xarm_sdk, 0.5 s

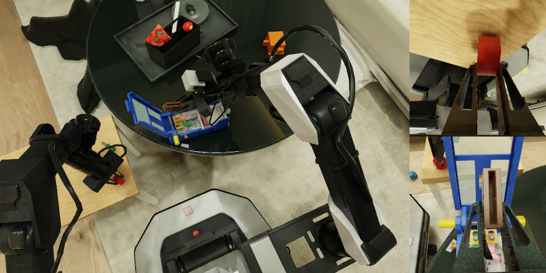R 461 -81 144, 8 94 -34, 100 -8 -1, 14. L 366 144 34, -29 -19 -94, 53 -85 1, 18. Camera 157 -33 742, 31 -13 -94, -39 -92 0
right.set_servo_cartesian([460.9, -81.4, 143.5, -178.8, -70.1, 84.1])
right.set_gripper_position(116)
left.set_servo_cartesian([366.3, 143.7, 33.9, 179.4, 20.2, 31.8])
left.set_gripper_position(149)

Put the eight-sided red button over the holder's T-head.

right.set_gripper_position(0)
left.set_servo_cartesian([366.5, 143.6, 32.9, 179.4, 20.2, 32.0])
left.set_gripper_position(245)
